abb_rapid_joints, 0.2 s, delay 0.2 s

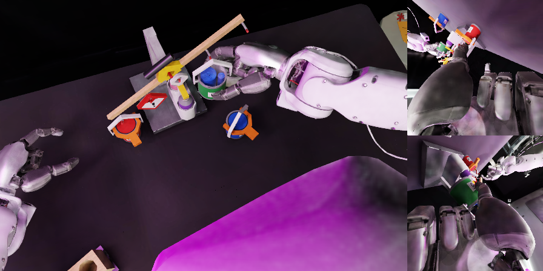R joints 67 -47 5 93 -69 -13 -9, 503 -41 168, 4 76 -65, -100 5 0, 58, tips -49 -65 196, -46 -139 201, -24 -81 96, -2 -80 90, 17 -88 80. L joints 53 -72 9 80 -65 -16 21, 481 317 93, 22 -74 -63, 96 28 0, 65, tips -50 61 189, -50 142 195, -24 86 93, -4 87 86, 15 92 76. Camera 187 88 795, 31 -10 -94, -31 -95 0
T_ROB_R: MoveAbsJ [67.3,-47.3,5.5,93.4,-69.5,-12.5,-8.5], vmax, fine, tool0;
T_ROB_R: g_MoveTo 58.1;
T_ROB_R: Set_thumb [-48.6,-64.6,196.2];
T_ROB_R: Set_index [-46.2,-139.2,201.1];
T_ROB_R: Set_middle [-23.5,-80.7,96.0];
T_ROB_R: Set_ring [-1.9,-80.3,89.5];
T_ROB_R: Set_little [16.9,-87.8,80.3];
T_ROB_L: MoveAbsJ [53.3,-71.6,9.1,79.5,-64.5,-15.6,20.5], vmax, fine, tool0;
T_ROB_L: g_MoveTo 64.7;
T_ROB_L: Set_thumb [-49.9,61.4,188.7];
T_ROB_L: Set_index [-49.9,142.3,194.8];
T_ROB_L: Set_middle [-24.2,86.4,93.0];
T_ROB_L: Set_ring [-4.4,86.5,86.1];
T_ROB_L: Set_little [14.6,91.9,75.9];

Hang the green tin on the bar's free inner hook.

T_ROB_R: MoveAbsJ [67.1,-46.4,5.7,91.2,-69.5,-13.3,-7.1], vmax, fine, tool0;
T_ROB_R: g_MoveTo 45.2;
T_ROB_R: Set_thumb [-48.8,-64.2,196.2];
T_ROB_R: Set_index [-46.1,-139.1,201.1];
T_ROB_L: g_MoveTo 67.0;
T_ROB_L: Set_thumb [-49.6,62.2,188.8];
T_ROB_L: Set_index [-49.9,142.2,194.8];
